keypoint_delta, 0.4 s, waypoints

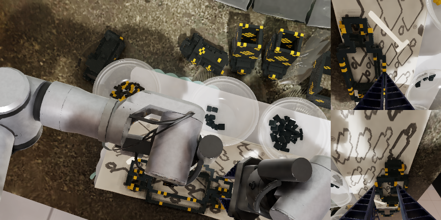R 129 900 30, -25 97 6, -22 1 -98, 45. L 28 901 93, 0 100 1, 21 -1 98, 5. Camera 964, 0 98 22, 100 0 0

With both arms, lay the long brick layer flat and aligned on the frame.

R497510481497500489502499510 L497511480498500494500499505
